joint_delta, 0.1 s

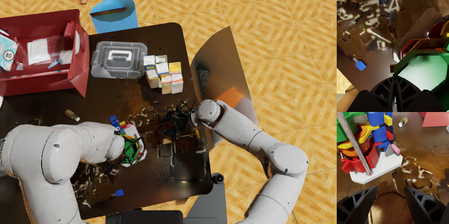R joints -19 -50 -9 -79 53 8 41, 447 1 106, 2 76 -65, 100 -6 -4, 43. L joints -54 -90 82 -126 107 0 17, 293 164 148, 1 0 -100, 92 -39 1, 3. Camera 69 -40 1194, 38 2 -92, 1 -100 -1

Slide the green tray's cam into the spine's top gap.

R500500500500500500500499 L503502505509504505505497
